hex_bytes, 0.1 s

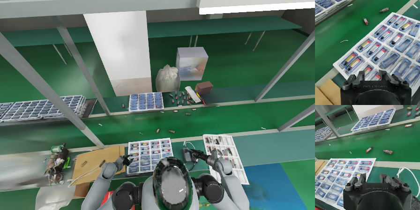R 260 1103 394, -60 54 59, 80 41 44, 35. L -261 1159 358, 33 77 55, 76 14 -64, 36. Camera 1298, -2 77 64, 100 3 0

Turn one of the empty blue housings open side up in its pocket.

81477C8428977F6855A9A82B81C84C7AD7AB8A8A88
